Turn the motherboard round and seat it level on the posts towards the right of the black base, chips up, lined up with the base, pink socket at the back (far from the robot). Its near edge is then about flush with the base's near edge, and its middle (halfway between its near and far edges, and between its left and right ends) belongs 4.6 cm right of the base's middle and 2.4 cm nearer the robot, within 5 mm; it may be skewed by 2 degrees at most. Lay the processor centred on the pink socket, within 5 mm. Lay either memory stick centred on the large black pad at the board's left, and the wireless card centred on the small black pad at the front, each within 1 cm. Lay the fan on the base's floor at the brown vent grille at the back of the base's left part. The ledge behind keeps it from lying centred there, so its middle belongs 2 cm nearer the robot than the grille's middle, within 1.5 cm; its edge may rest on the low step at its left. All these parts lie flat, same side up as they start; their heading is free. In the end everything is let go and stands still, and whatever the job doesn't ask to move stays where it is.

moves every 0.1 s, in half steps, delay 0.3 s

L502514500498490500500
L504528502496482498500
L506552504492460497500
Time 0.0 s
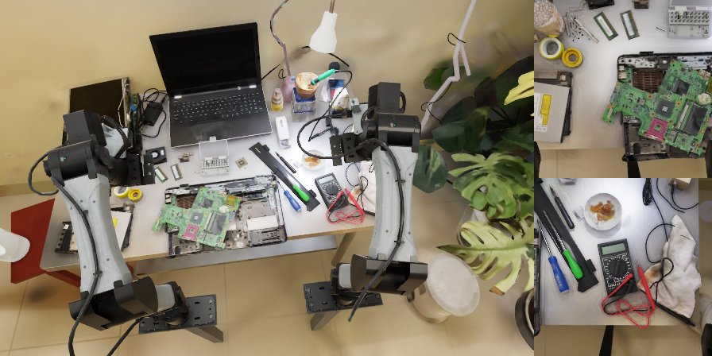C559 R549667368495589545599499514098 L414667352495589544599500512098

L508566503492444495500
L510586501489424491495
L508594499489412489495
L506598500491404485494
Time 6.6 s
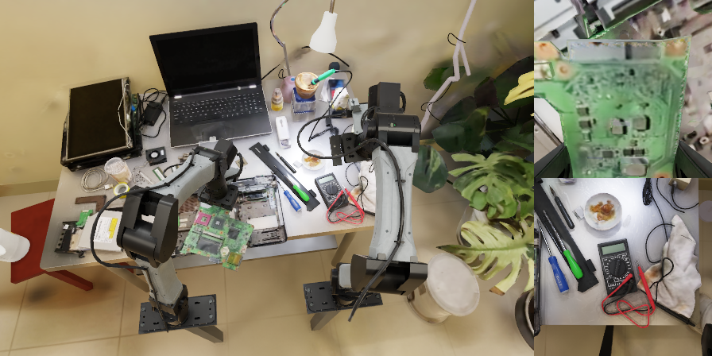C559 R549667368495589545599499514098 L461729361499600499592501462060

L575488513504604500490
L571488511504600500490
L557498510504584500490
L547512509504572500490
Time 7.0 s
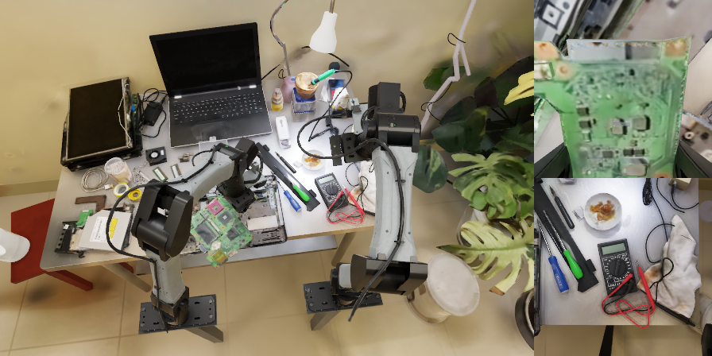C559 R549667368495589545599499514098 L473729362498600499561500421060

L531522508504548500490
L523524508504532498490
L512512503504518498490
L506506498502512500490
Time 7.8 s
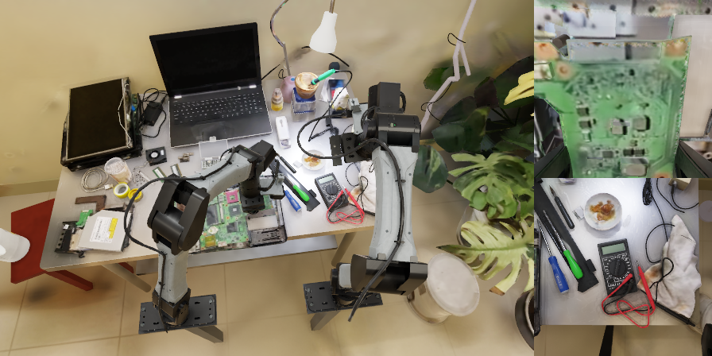C559 R549667368495589545599499514098 L482733364499600501518501402060

L504498496
L504498498
hold
hold
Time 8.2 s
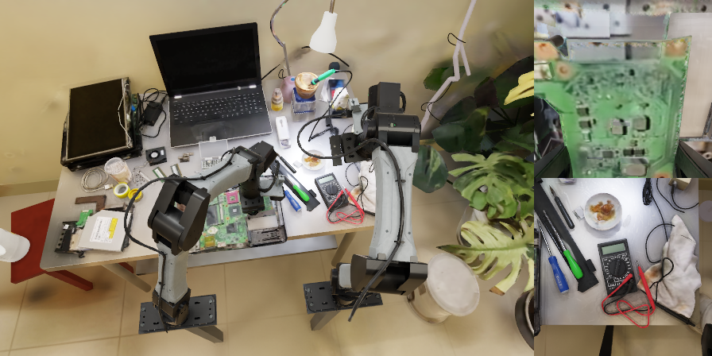C559 R549667368495589545599499514098 L482734364499600500517501401060

L500496500
L500496500
L500496500
L500496502
L500496502
L500496502
L504508502502500502490
L506520500504502502490
L506528498
L502530494502502506490
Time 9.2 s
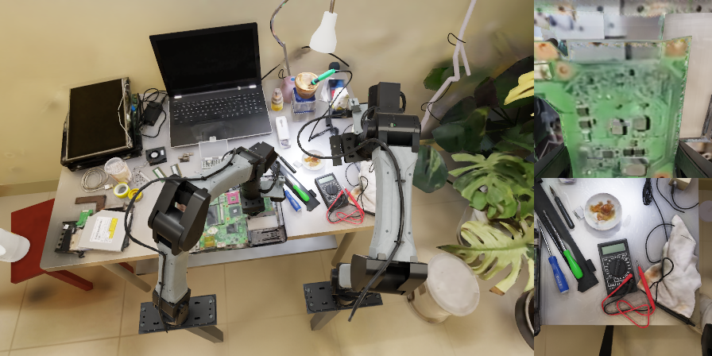C559 R549667368495589545599499514098 L483734363499600500515501401060

L498526498
L496524498
L492522499
L492520499496498504490
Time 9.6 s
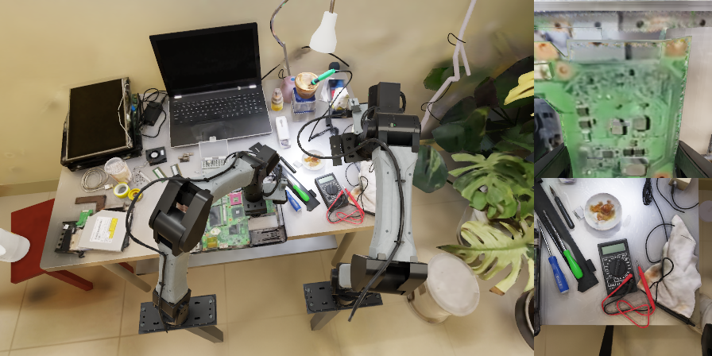C559 R549667368495589545599499514098 L484737363500600504513504401060

L494518496496498504490
L494518498496498504490
L494518498496498504490
L494518498496498504490
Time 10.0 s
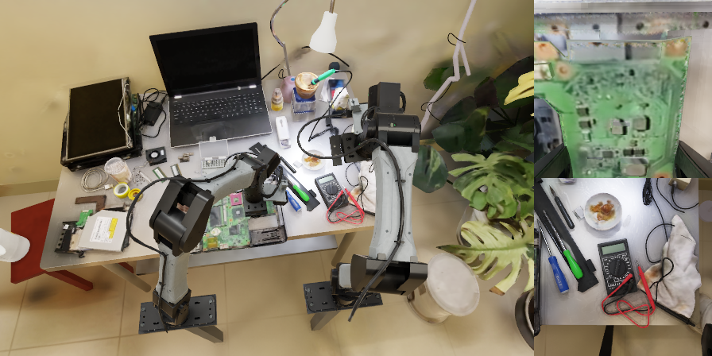C559 R549667368495589545599499514098 L484737363499600505513505401060

L494514498
L496510498
L498504500
hold
hold
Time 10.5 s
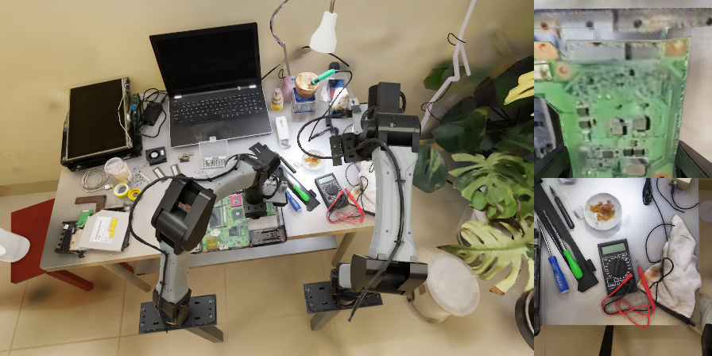C559 R549667368495589545599499514098 L484739363498600503513503401060

L500502500500498500519
L500502500500498500519
L500502498500498500516
hold
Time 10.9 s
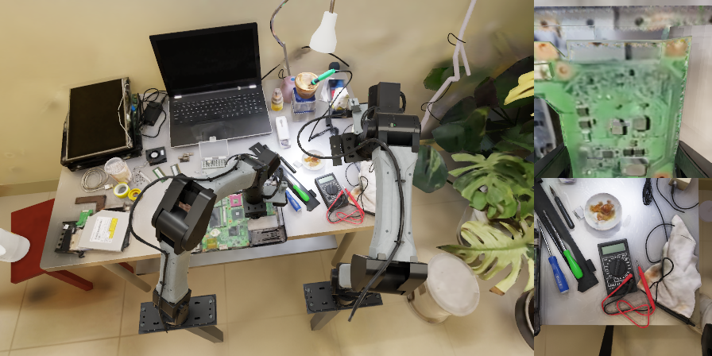C559 R549667368495589545599499514098 L484739363497600503513504401061

hold
hold
L502496500
L502490502502500498500
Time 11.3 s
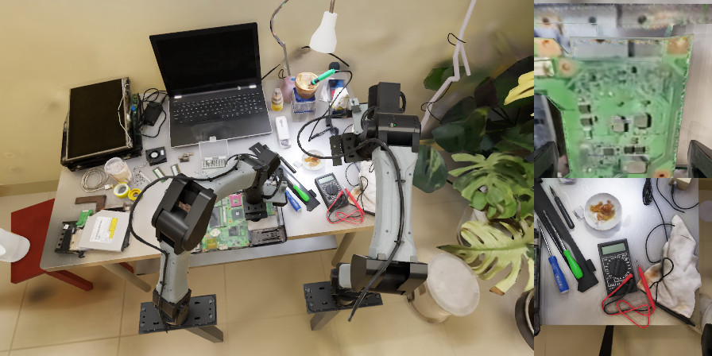C559 R549667368495589545599499514098 L484739363497600504514504401077

L504480506506500496500
L505468508508500493500
L505440508511500491500
L505410508515500489500
L504388524517482485500
L501382542519464481500
L497412570515438479500
L488438583509420479500
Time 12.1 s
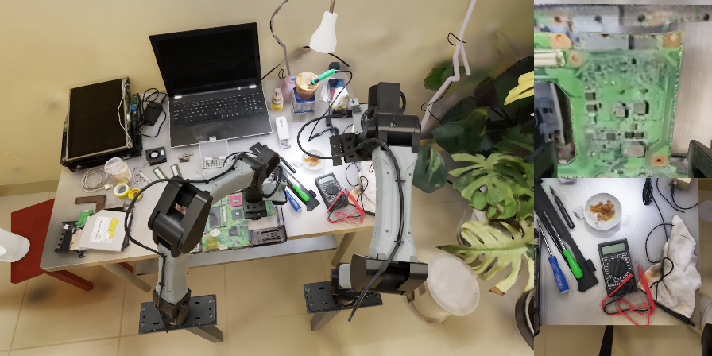C559 R549667368495589545599499514098 L483735363498600506515506401077

L486462585502408478493
L485486579496404478493
L485494575496402478491
L487490579499402480494
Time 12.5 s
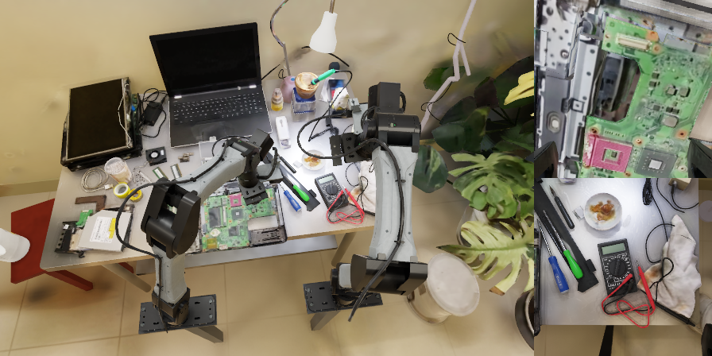C559 R549667368495589545599499514098 L482724373503599512543510410076

L488486581501400480492
L486486581503400480494
L481488579505398482492
L479486580505398482494
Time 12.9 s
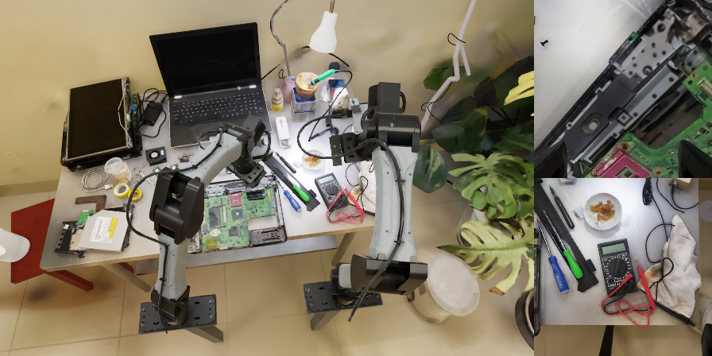C559 R549667368495589545599499514098 L479725384503599511580504441065

L479488580507398483500
L478488582509398485500
L475488576509406489500
L475488570510412493500
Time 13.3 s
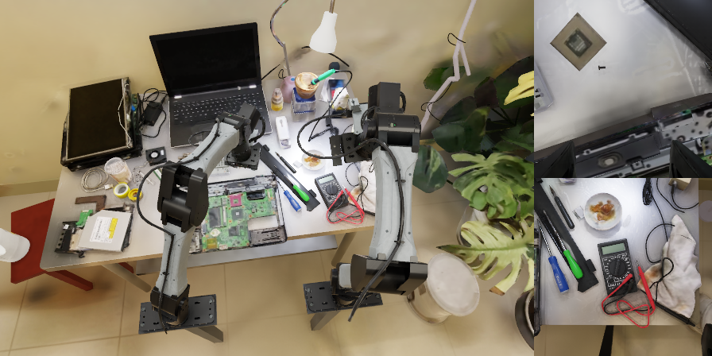C559 R549667368495589545599499514098 L476726396504599514599498486056

L474500560508426495500
L478512552506438498500
L478522534504458500500
L481524521502474502500
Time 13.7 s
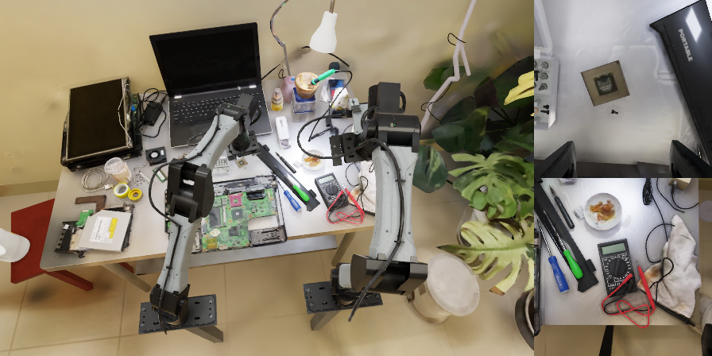C559 R549667368495589545599499514098 L474727407501598518595494530056

L487506515504486502500
L487498513504492502500
L489492513504494502500
L489492513504496502500
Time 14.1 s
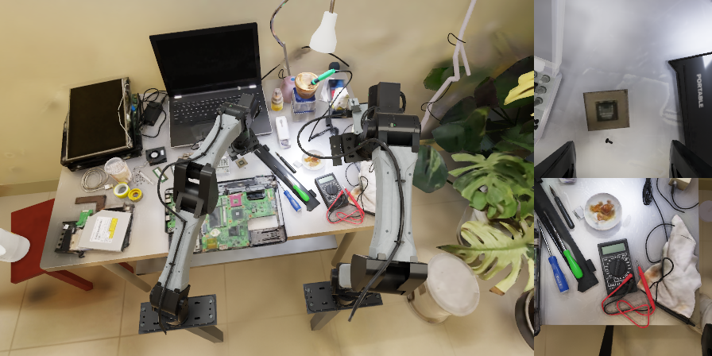C559 R549667368495589545599499514098 L473732411498599517587494549056

L489492513504496502500
L489490513
L489490511
L492492507
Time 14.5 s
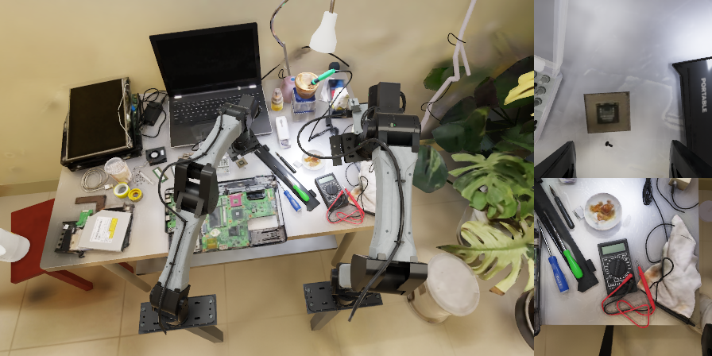C559 R549667368495589545599499514098 L473732411497599517586494551056

L496496502
hold
hold
hold
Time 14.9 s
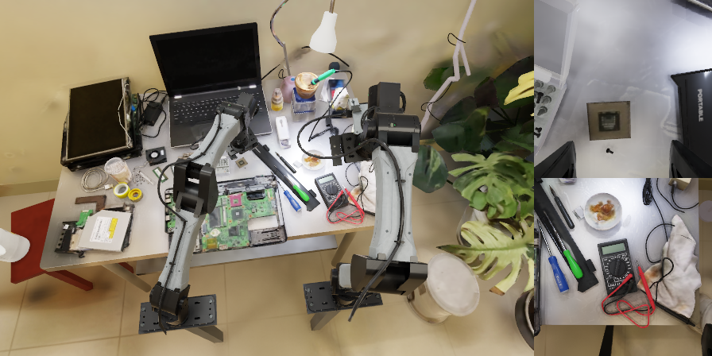C559 R549667368495589545599499514098 L472731413496598519585493552056

hold
hold
hold
hold
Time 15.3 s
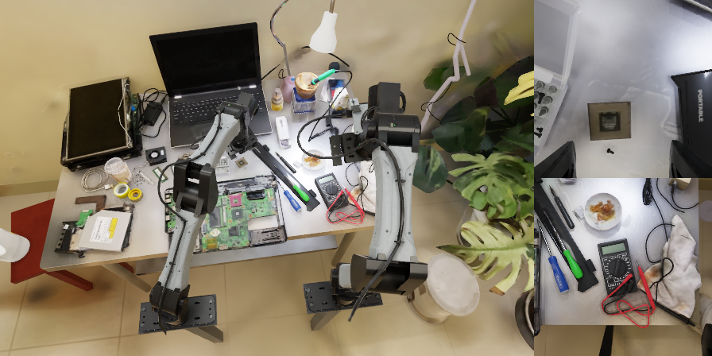C559 R549667368495589545599499514098 L471731413496598519585493552056

L500514496498500500500
L500528494494500502500
L499542490490500503495
L499556486488500505495
L499550488488500505500
L499540488490500503500
L499532490492500503500
L501522492
L502516494
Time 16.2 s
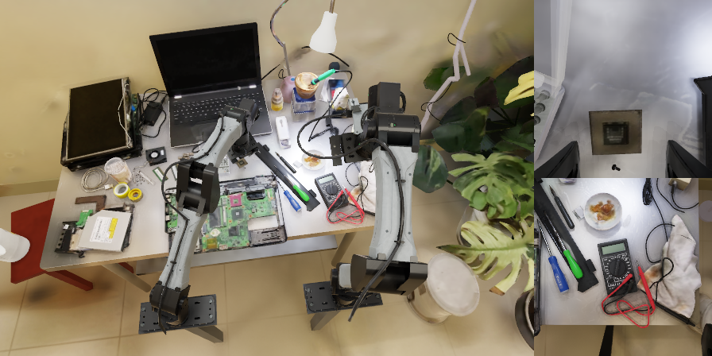C559 R549667368495589545599499514098 L471739411494599513585498552052

L499518490494500502500
L499520490494500502500
L499522490
L502512494
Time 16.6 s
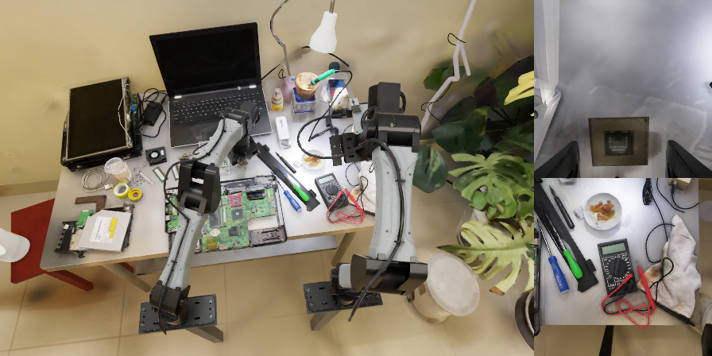C559 R549667368495589545599499514098 L471741411494599511585499552052

L501510492
L501510492
L501510492
L501510492
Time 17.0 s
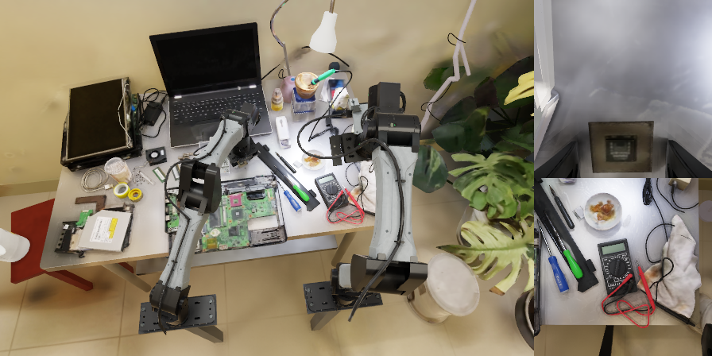C559 R549667368495589545599499514098 L471743411493599510585500553052

L501510492
L501510492
L501510492
L499510492
L497510492
L497510492
L499510492
L499510492
L497510492
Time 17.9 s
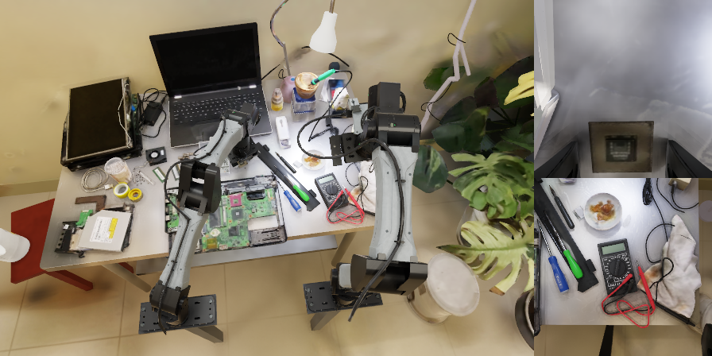C559 R549667368495589545599499514098 L471743411493599511585500553052

L498510494496500502494
L498510494496500502494
L498508494496500502488
L498508496496502500488
L498508496496500500488
